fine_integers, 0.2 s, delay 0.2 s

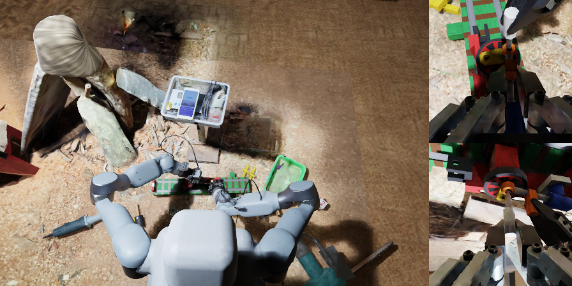R 383 -6 174, 60 26 -75, -35 94 4, 11. L 388 31 146, -14 -70 -70, -99 14 6, 11. Camera 25 -30 1568, 40 1 -92, 3 -100 0
38281,-565,17383,-4148,24002,2130,1144,38833,3111,14554,16170,-18173,6193,1079

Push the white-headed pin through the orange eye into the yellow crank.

38285,-513,17011,-4164,23982,2126,0,38845,3116,14559,16167,-18174,6197,0
